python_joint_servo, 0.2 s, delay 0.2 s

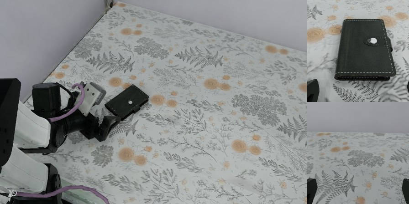R joints -3 89 17 61 -11 0, 388 -292 122, 97 14 -18, 13 -99 -4, 91. L joints 25 77 6 34 39 24, 280 322 35, 83 -30 -47, -33 -95 2, 91. Camera -119 -4 703, 56 26 -78, 42 -91 0
right.servo_j([-0.051, 1.546, 0.299, 1.065, -0.184, -0.001])
right.gripper.move(0.091)
left.servo_j([0.442, 1.343, 0.097, 0.600, 0.676, 0.417])
left.gripper.move(0.091)

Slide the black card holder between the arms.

left.servo_j([0.360, 1.529, 0.116, 0.827, 0.623, 0.366])
